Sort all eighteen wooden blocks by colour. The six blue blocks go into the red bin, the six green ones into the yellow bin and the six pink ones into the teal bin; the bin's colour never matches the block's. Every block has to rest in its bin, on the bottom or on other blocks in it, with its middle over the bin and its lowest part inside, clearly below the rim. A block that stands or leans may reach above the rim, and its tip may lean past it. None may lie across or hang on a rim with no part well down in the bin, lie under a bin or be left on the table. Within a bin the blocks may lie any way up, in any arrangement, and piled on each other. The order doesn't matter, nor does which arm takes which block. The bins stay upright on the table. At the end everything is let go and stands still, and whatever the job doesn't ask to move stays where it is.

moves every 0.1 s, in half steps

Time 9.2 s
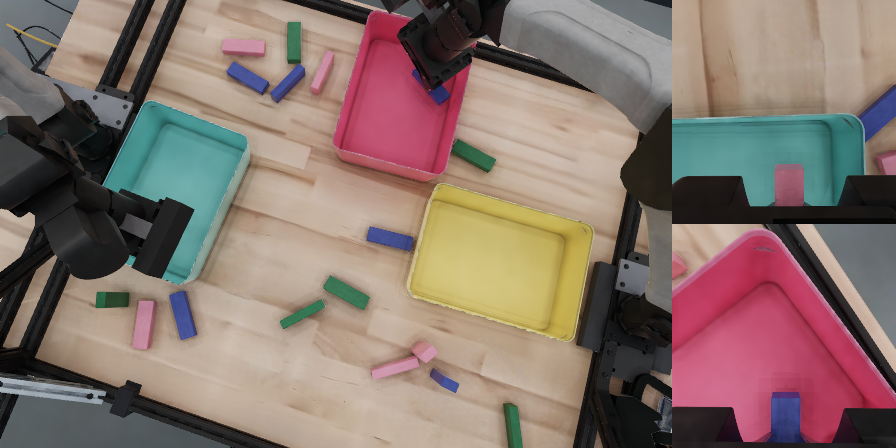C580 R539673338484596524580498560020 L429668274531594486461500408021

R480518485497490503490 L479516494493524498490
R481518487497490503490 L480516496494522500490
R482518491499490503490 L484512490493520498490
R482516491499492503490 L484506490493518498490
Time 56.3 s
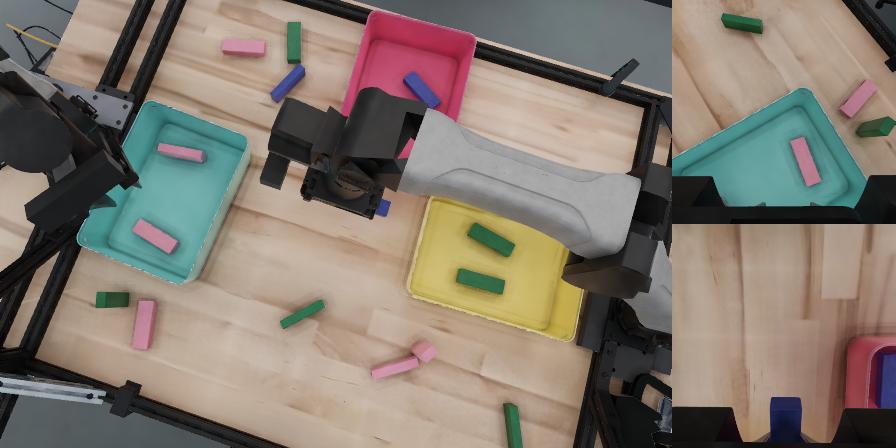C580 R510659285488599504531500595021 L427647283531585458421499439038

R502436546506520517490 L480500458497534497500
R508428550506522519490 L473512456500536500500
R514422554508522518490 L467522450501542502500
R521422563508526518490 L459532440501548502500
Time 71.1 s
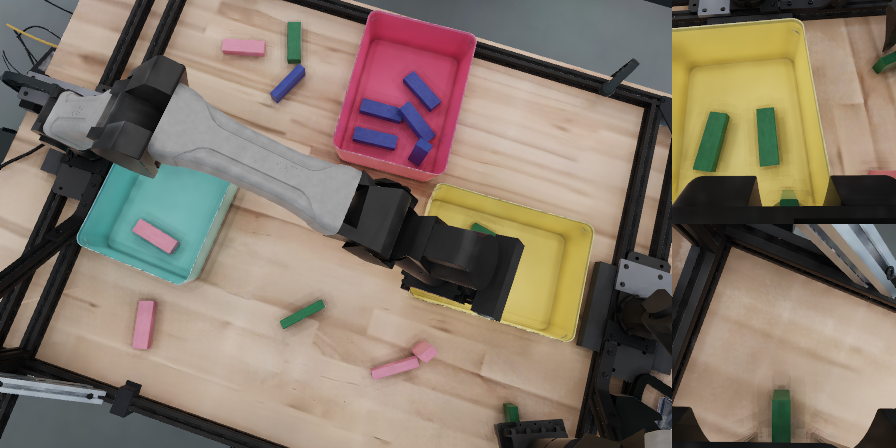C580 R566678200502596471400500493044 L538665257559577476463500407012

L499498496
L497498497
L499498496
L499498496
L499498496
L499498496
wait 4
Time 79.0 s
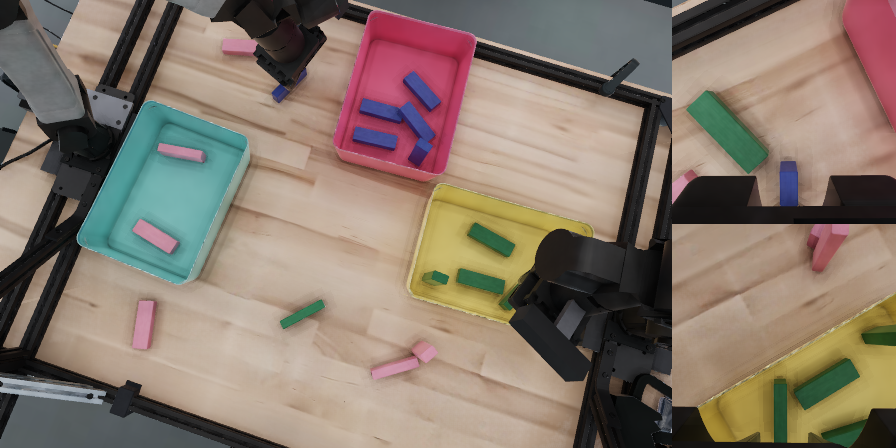C580 R571663252471594480431494573040 L478678341520595522574499433012

R445400480487516530505 L521440499504504488490
R433408469482514529507 L513414494504504488490
R426428461479512526500 L520392491503512491490
R422444456478508524500 L537378492503518491490
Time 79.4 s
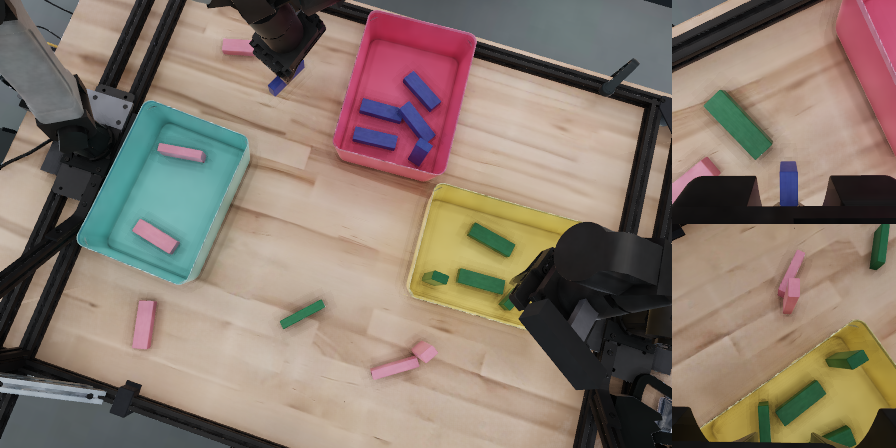C580 R562653250457587477437490577045 L478669341518596521574500433012

R436462460480504517500 L542396494503518491490
R439474457479504513500 L554414493501524491490
R432480453478504516500 L564432489501528496490
R429498445474502517500 L582448492501530497490
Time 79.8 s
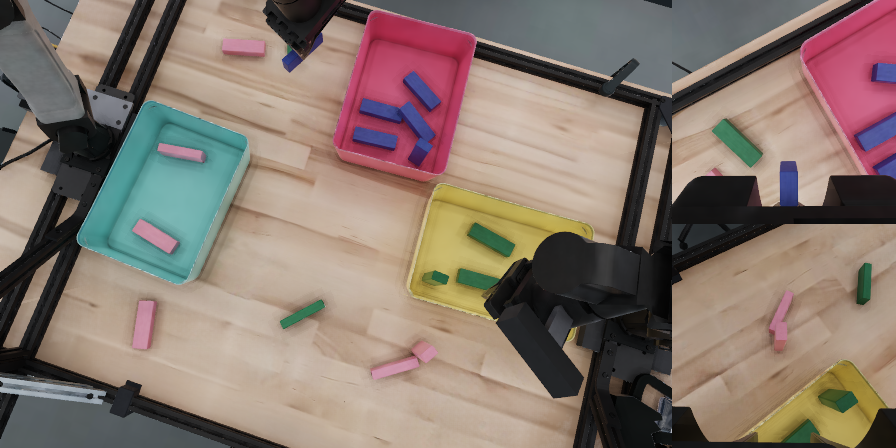C580 R551652245449581470439491579045 L487655343523595522570499429012

R438516440473502515500 L585464491500530500490
R454538437470500510500 L586480493498530501490
R467556433470500504500 L589484494497530499490
R474554439472500503500 L589490496499530498490
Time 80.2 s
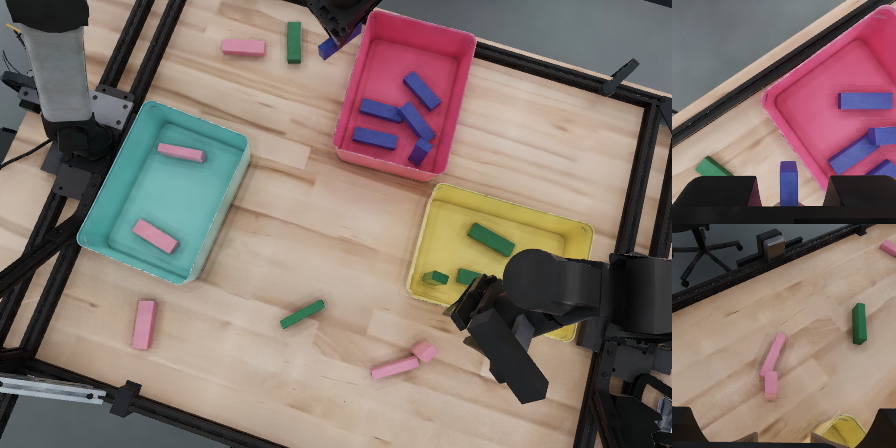C580 R539657238439570462441492580045 L502652346524595519563500422012

R477546442473498502500 L589494494499530498490
R486540452479498499500 L588508492499530498490
R493536458482498497500 L586520493499530498490
R497530465486496496500 L570540489500528500490
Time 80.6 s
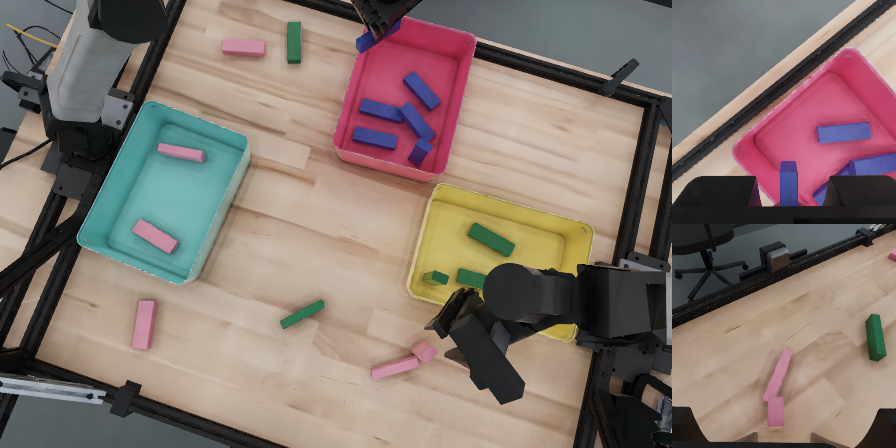C580 R535664234437564456441496580045 L516654348527595517555500416012

R498526469490496495500 L559556487498528501490
R497520472492496494500 L534566481497526505490
R498514473492496496500 L520564477497524505490
R499508479494496496500 L507542477497520505490
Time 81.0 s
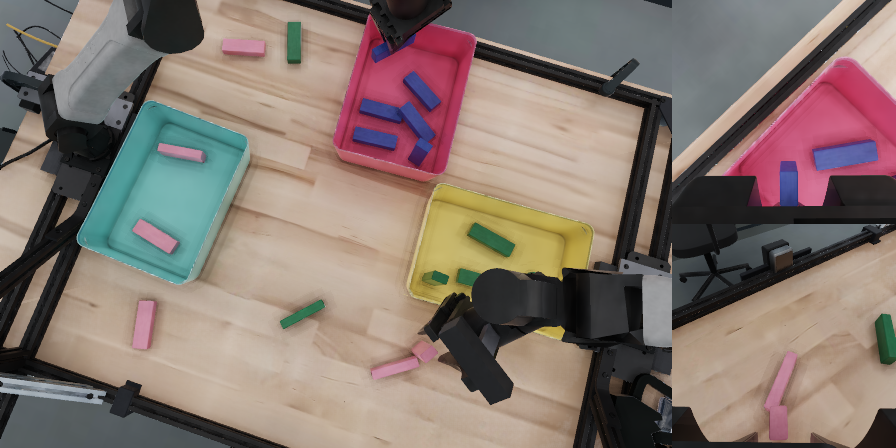C580 R533667232437563454440498580045 L522663350528595516549500413012

R498506482495496497500 L498542473496518508490
R494504481 L498550473496516508490
R492500482 L495550472496514508490
R492498484 L491550473497514509490
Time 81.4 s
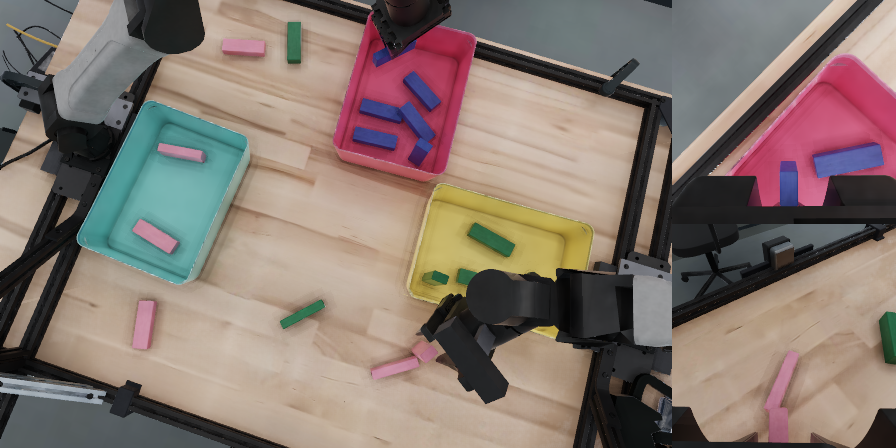C580 R533669231438564454439499580045 L522667350528595515546500411012

R491494484 L491544473496512508490
R489492485497498503500 L493536473496512508490
R489488485 L494534475496512508490
R492490484 L496532476496510506490
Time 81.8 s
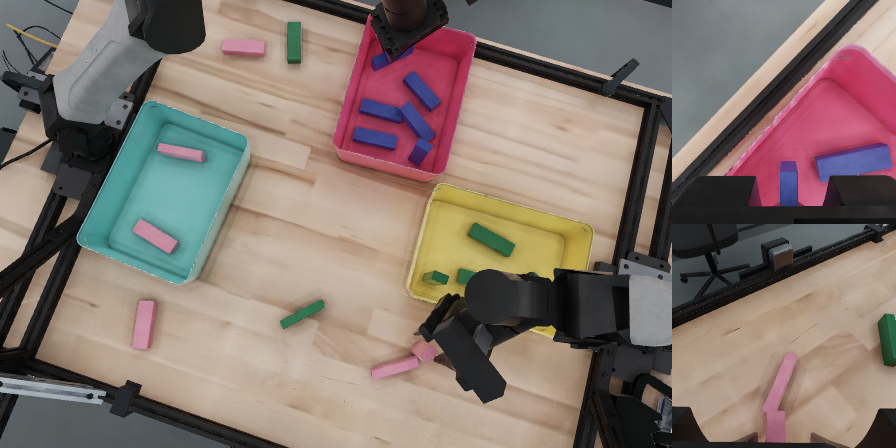C580 R532669231438563454439498579045 L522670350528595515546500411012

R497492484 L497536478497510505490
R497492484 L496540480496510506490
R494492489 L492540482496510506490
R494492494 L492534482496510506490
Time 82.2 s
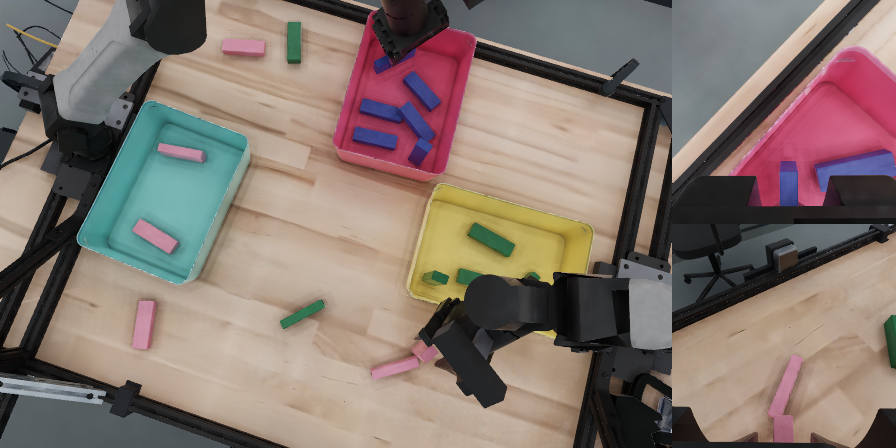C580 R533669230438563453439500579045 L523673350529595515545500411012

R493492498 L489528480496508508490
R493492498 L492520482497508505490
R493492498 L492520482497508505490
R494494500 L492520482498508507490
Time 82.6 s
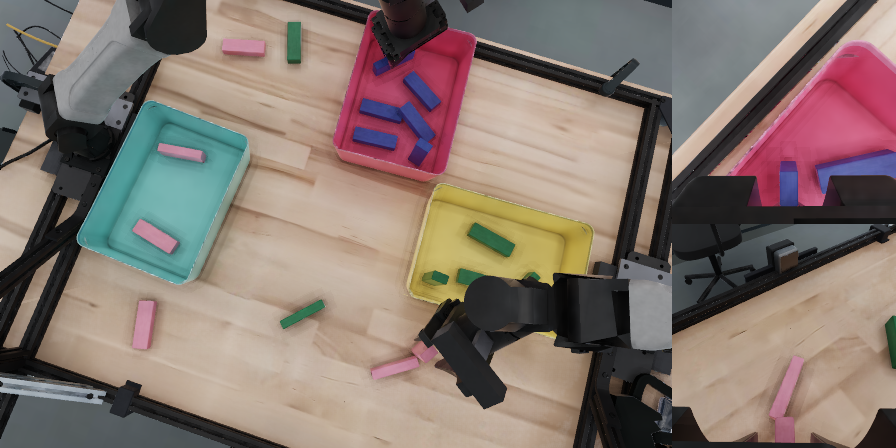C580 R532668229438563452439500579045 L523674350529595514545500411012

R494494500 L492516482498508507490
R496496501 L494514483497508505490
L495512485497506505490
L496508487497504503490
